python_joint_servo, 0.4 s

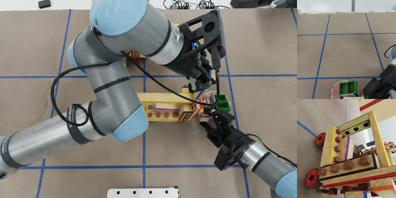R joints 6 -92 102 -4 49 -42, 363 -224 144, 73 54 -41, 50 -2 87, 64. L joints -34 -150 -92 -116 -122 3, 410 -183 367, 0 -68 -73, -100 2 -2, 32. Camera 186 -21 805, 35 -1 -94, -2 -100 0
right.servo_j([0.109, -1.598, 1.780, -0.072, 0.847, -0.729])
right.gripper.move(0.064)
left.servo_j([-0.588, -2.617, -1.612, -2.029, -2.137, 0.058])
left.gripper.move(0.032)

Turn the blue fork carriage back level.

right.servo_j([0.052, -1.535, 1.654, 0.111, 0.712, -0.891])
right.gripper.move(0.063)
left.gripper.move(0.000)
